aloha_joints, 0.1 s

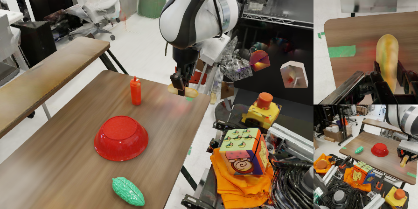R joints 0 26 -18 -129 15 154 -30, 501 -187 84, -1 -2 -100, 1 100 -2, 28. Camera 275 431 570, 35 -68 -64, -89 -46 0
[-0.002, 0.452, -0.321, -2.257, 0.254, 2.684, -0.518, 0.32]

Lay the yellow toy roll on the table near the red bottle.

[-0.101, 0.550, -0.256, -2.186, 0.323, 2.713, -0.623, 0.00]
